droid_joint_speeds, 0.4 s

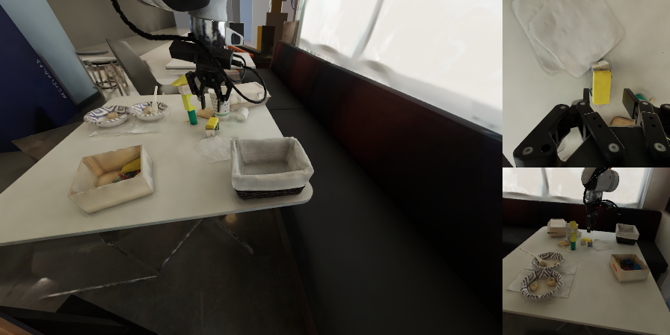R joints -21 43 0 -89 7 129 -36, 655 -225 103, -1 12 -99, -17 98 12, 48. Camera 190 -488 329, 70 18 -69, 27 -96 3

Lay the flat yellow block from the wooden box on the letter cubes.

[-0.05, -0.10, -0.01, 0.00, -0.01, -0.11, -0.04, 0.45]
